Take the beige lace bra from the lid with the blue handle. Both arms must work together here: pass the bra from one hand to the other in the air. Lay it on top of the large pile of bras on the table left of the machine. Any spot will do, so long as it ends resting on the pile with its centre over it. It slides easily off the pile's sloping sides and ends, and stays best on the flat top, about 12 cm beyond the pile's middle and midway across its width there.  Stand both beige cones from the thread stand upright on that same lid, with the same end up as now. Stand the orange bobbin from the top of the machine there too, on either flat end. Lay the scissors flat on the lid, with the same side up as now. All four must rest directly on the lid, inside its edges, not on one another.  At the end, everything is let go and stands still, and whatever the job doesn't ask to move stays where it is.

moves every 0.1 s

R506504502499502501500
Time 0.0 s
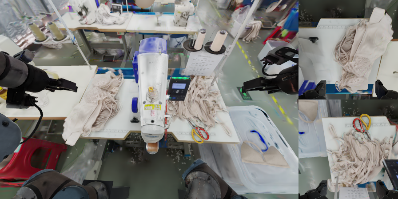C554 R599585319502588547400499507088 L416586326502588547400499505087

R524515506498508503500
R551533510495517506500
R582556513493527509500
R612582511490538512500
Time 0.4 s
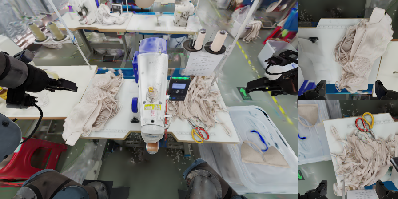C554 R609592322504590544402495519088 L416586326502588547400499505087

R595571507492532510500
R610590498490539512500
R581569495492530509500
R597592484490538511500
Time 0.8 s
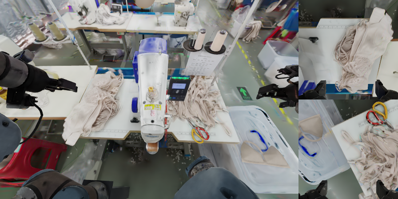C554 R634611323507593535412489547088 L416586326502588547400499505087

R573572485493530509500
R590599471491539511500
R568578475493531508500
R580603459491540510500
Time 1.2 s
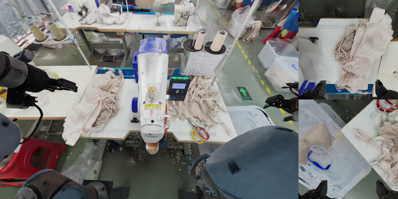C554 R654632318508596526431487571088 L416586326502588547400499505087

R559581466493531508500
R566604449491540510500
R548580459493530508500
R551600443491538509500
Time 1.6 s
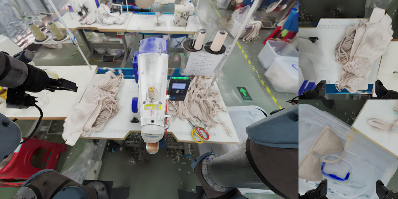C554 R669654308507598517455488589088 L416586326502588547400499505087

R547613431490543510500
R536593442491535508500
R529597435491537508500
R520592436491536507500
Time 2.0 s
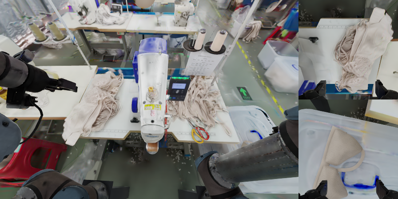C554 R679677294504600508486493599088 L416586326502588547400499505087

R514584439492533507500
R508568450493527505500
R504546466495518504500
R501527480497511502500
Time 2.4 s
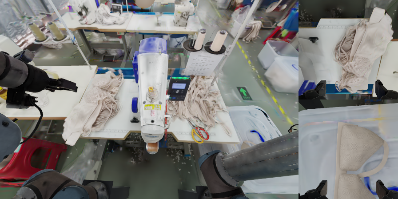C554 R682694281501600501509498600088 L416586326502588547400499505087

R500514489498506501500
R500507495499503500500
R500503497
R500502499
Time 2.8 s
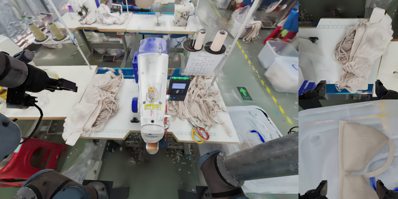C554 R682697280500600500513500599088 L416586326502588547400499505087

hold
hold
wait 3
R501516501
R501546503
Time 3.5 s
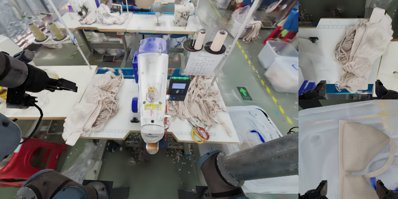C554 R682698279500600500513500599088 L416586326502588547400499505087

R500561504
R500554503
R499539502
R499522501
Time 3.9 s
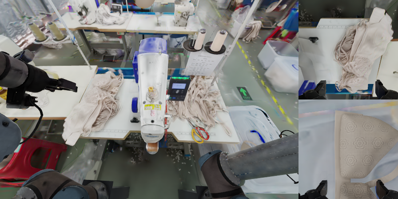C554 R682711280500600500513500599088 L416586326502588547400499505087

R499511501
R499505501
R500502501
hold
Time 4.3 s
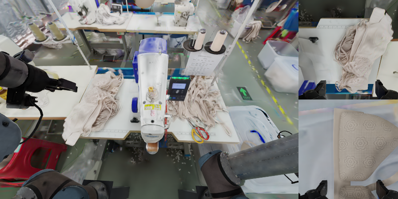C554 R682713280500600500513500599088 L416586326502588547400499505087

hold
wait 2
R500500500500500500490
R500501500500500500490
R500501500500500500490
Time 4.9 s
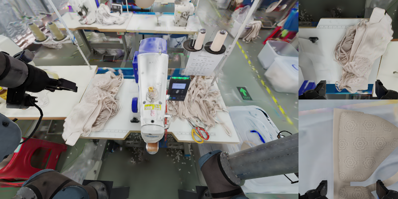C554 R682713280500600500513500599084 L416586326502588547400499505087

R500502500
R500502500
R501503500
R501503500
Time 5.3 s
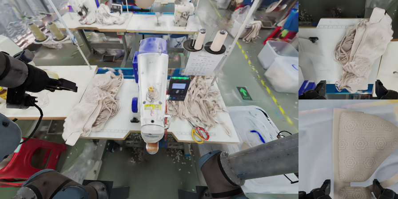C554 R681713280500600500513500599078 L416586326502588547400499505087

R501503500
R500503500
R500503499
R500500500
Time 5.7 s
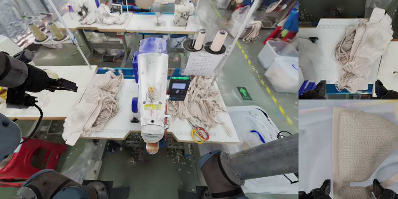C554 R682714280500600500513500599078 L416586326502588547400499505087

hold
R499499500
R499498500
R499497500
R499496500
R500496500
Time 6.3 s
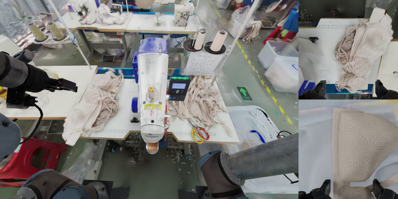C554 R682713280500600500513500599078 L416586326502588547400499505087

R500497500
hold
hold
R500499500500500500460
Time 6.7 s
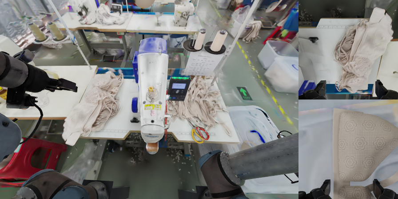C554 R682713280500600500513500599078 L416586326502588547400499505087

R500499500500500500460
R500498500500500500460
R500497500
R500497500500500500460
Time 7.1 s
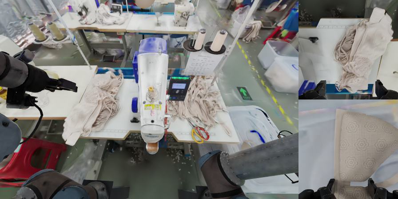C554 R682712281500600500513500599061 L416586326502588547400499505087

R500497499500500500460
R500496499500500500460
R500496499500500500460
R500486499500500500460
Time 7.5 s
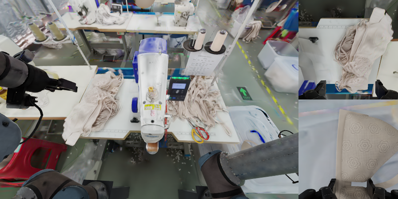C554 R682711281500600500513500599058 L416586326502588547400499505087

R500476499
R498459500
R497445501500500500460
R491430503500499500460
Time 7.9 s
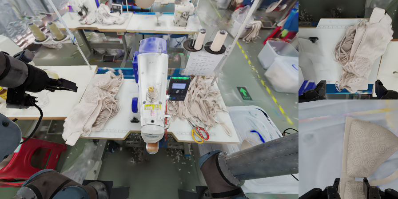C554 R681702281500600500513500599041 L416586326502588547400499505087

R484420506501498500460
R500500500500500500461
R500500500500500500466
R503516499500500500481
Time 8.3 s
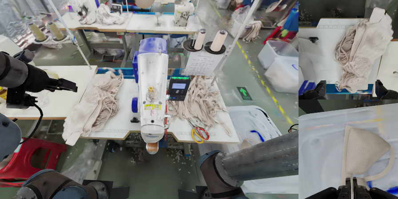C554 R680694281500600501513499599004 L416586326502588547400499505087

R502511498500500500494
R500505498
R500503499
R500502499
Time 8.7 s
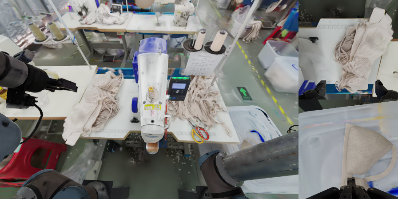C554 R681695281501600501513499599000 L416586326502588547400499505087

R500502499
R500502499
hold
hold
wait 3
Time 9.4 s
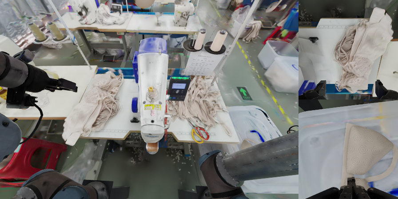C554 R681696281500600501512499599000 L416586326502588547400499505087

R501501501500501500540
R501502502500502500540
R502502502500503500540
R503502503500504500540
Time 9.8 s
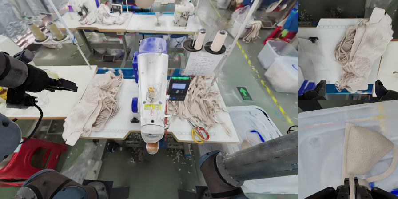C554 R680696281500600501514499599017 L416586326502588547400499505087

R504502503500504500540
R504502503500503500540
R504502503500503500540
R504502503500503500540
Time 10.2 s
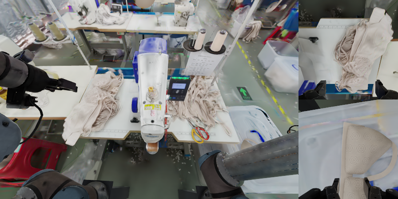C554 R681697281500600500517500599053 L416586326502588547400499505087

R503501502500502500540
R503501502500502500528
R503502502500502500515
R503502503500502500508
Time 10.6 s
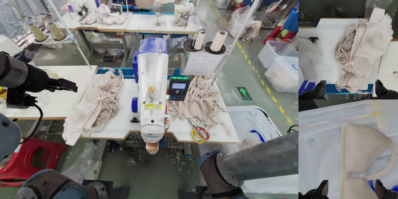C554 R682698282500600500518500598086 L416586326502588547400499505087

R503502503500503500500
R504502503
R504502503500503500500
R503501502
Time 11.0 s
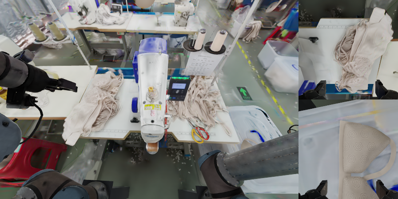C554 R682698282499600500520500598087 L416586326502588547400499505087

R503501502
R502500501
R502500501
hold
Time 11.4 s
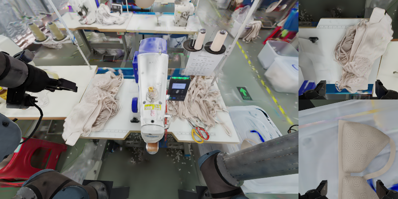C554 R683698282500600500521500598087 L416586326502588547400499505087

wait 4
R500515501
R500542501
R499556501
R498550501
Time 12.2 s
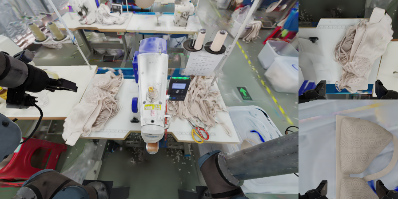C554 R683705283500600500522500598087 L416586326502588547400499505087

R497536500
R497521500
R498511500
R498506500
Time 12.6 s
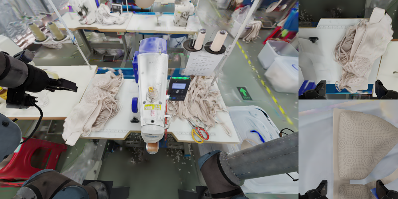C554 R683712283500600500522500598087 L416586326502588547400499505087

R498503500
R498501499
R499500499
hold
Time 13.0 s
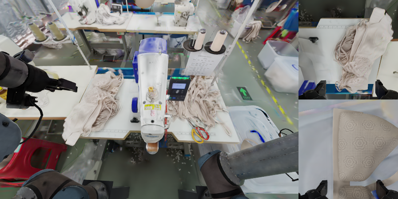C554 R683713283500600500522500598087 L416586326502588547400499505087

hold
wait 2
R500500500500501500491
R501500500500501499491
R501501500500501499491
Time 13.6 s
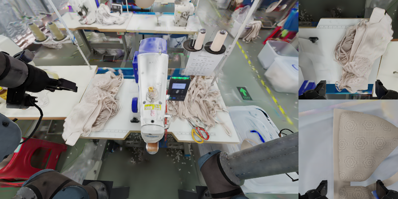C554 R683713283500600500522500598084 L416586326502588547400499505087

R501502501
R500503500
R500503500
R499504500
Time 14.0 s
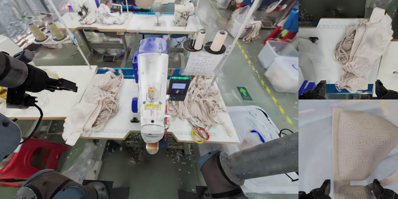C554 R683713283500600501522499597078 L416586326502588547400499505087

R499504500
R499504500
R499504500
R499505500
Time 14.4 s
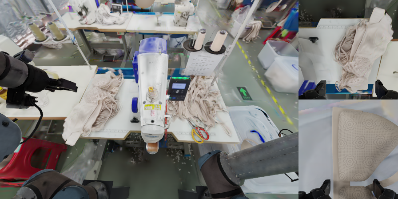C554 R683713283501600501522499597078 L416586326502588547400499505087

R499505500
R499505500
R500500500
hold
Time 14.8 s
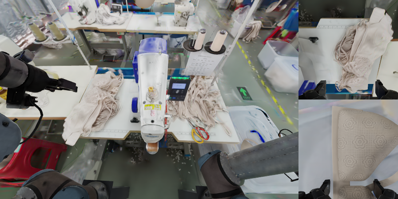C554 R683714283501600500523499597079 L416586326502588547400499505087

R499499500
R499498500
R500497500
R500497500
R501498500
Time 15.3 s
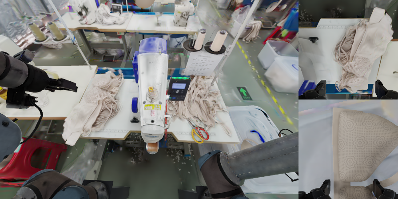C554 R683713283500600500523500597078 L416586326502588547400499505087

hold
hold
hold
R501499501500500499460
R501499501500500499460
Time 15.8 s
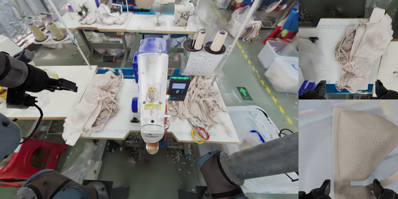C554 R683713283500600500523500597078 L416586326502588547400499505087

R500498501500500499460
R500497500
R499497500500500500460
R498497499500500500460
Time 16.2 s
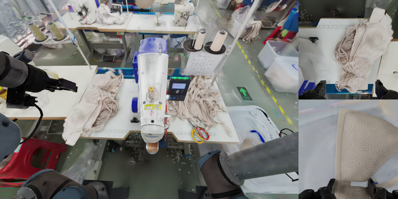C554 R684712283501600501522499597061 L416586326502588547400499505087

R498498499500500501460
R498499499500500501460
R498499500500500501460
R499500500
